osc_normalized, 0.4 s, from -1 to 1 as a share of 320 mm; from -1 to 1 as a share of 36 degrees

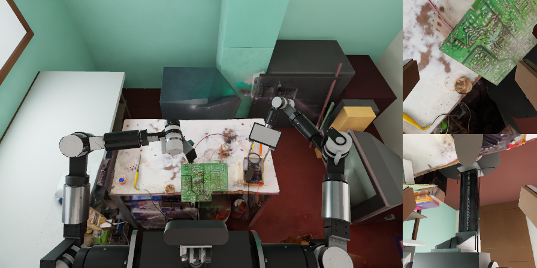R 489 -309 168, -60 27 -75, -41 -91 -1, 74. L 444 45 258, 11 -13 -99, -77 -64 0, 68. Camera -83 3 1212, 56 -3 -83, -1 -100 2

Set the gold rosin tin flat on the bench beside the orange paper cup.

[0.001, 0.002, 0.001, 0.000, 0.000, 0.000, -1.00, -0.004, 0.015, -0.037, 0.016, 0.003, 0.030, -0.85]
